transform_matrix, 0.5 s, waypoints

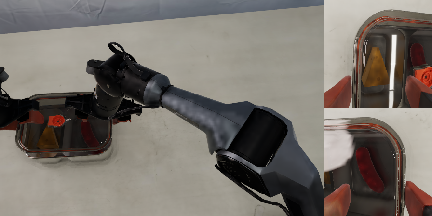R 332 104 108, 14 30 -95, -6 -95 -31, 60. L 342 276 109, 16 -31 -94, -3 -95 31, 60. Camera -12 -3 729, 49 -6 -87, -12 -99 0
right matrix: 0.989 -0.058 0.138 0.332 -0.097 -0.950 0.295 0.104 0.115 -0.305 -0.945 0.108; gripper: 0.060
left matrix: 0.986 -0.035 0.160 0.342 0.018 -0.949 -0.315 0.276 0.163 0.313 -0.936 0.109; gripper: 0.060

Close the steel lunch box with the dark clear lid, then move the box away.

right matrix: 0.989 -0.029 0.143 0.332 -0.074 -0.943 0.324 0.119 0.126 -0.331 -0.935 0.102
left matrix: 0.991 -0.018 0.133 0.333 0.027 -0.943 -0.332 0.275 0.131 0.332 -0.934 0.107
